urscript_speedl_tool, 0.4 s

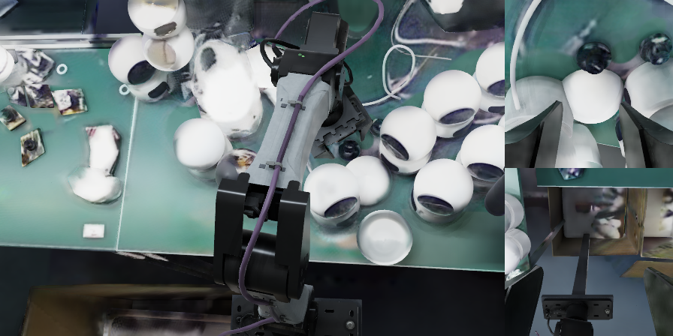R 617 749 254, 3 87 48, 100 0 -6, 87. L -40 990 286, 6 100 5, 88 -7 48, 49. Camera 1060, -18 95 24, 98 18 0

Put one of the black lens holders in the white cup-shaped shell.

speedl(in_tool([0.000, 0.000, 0.000, 0.00, 0.00, 0.00]), a=5) # right
rq_move(0) # right
speedl(in_tool([0.003, 0.001, 0.029, 0.07, -0.08, -0.01]), a=5) # left
rq_move(110) # left
